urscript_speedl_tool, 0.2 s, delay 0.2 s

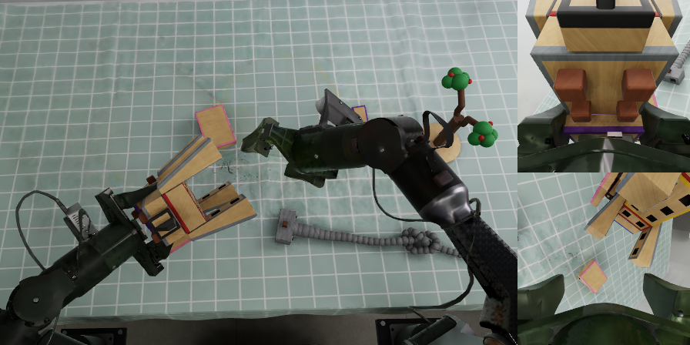R 18 618 280, -64 73 24, -72 -67 15, 89. L -145 641 207, 61 37 70, 49 52 -70, 63. Camera 856, 0 93 38, 100 0 0

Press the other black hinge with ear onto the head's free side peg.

speedl(in_tool([-0.055, -0.005, 0.100, 0.29, -0.08, -0.31]), a=5) # right
rq_move(27) # right
speedl(in_tool([-0.030, -0.023, -0.008, 0.15, -0.12, 0.39]), a=5) # left
rq_move(198) # left
